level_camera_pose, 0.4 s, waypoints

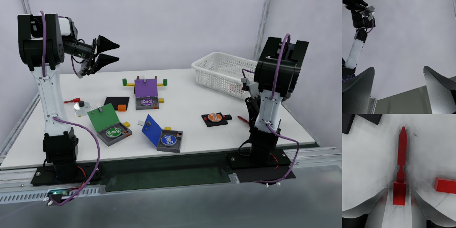R 332 585 807, -35 81 47, 80 0 60, 35. L -212 352 930, 87 43 26, -10 -36 93, 72. Camera 607, 0 56 83, 100 0 0
R583646452465581547580500560035 L447588483587543526490464593072

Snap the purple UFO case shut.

R580640451462581545580504560036 L448589484582552526498458591062
